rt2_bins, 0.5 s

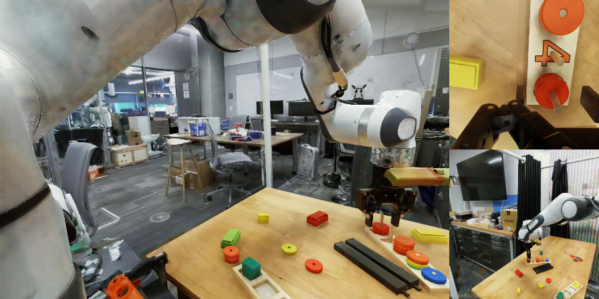R 715 -148 39, 0 0 -100, -75 67 0, 62. Camera 43 -293 366, 64 74 -20, 76 -65 -3

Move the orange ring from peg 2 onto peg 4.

0 112 113 149 128 130 126 68
